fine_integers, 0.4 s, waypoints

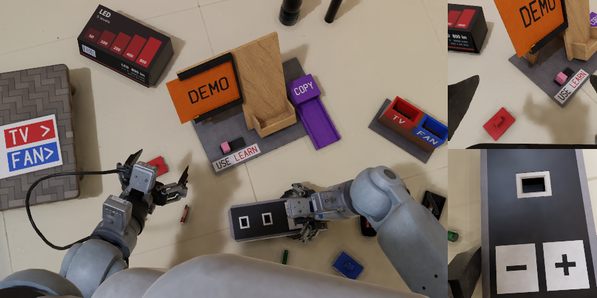R 256 -79 11, -17 47 -86, 94 34 0, 93. L 298 205 225, 81 -13 -57, -14 -99 2, 101. Camera 101 41 1190, 24 5 -97, 20 -98 0
25650,-7887,1099,-15354,-21982,-4184,9282,29831,20536,22501,27050,-1750,14069,10140

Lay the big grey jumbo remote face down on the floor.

25629,-7869,1091,-15371,-21956,-4172,4653,29831,20536,22501,27050,-1750,14069,10140
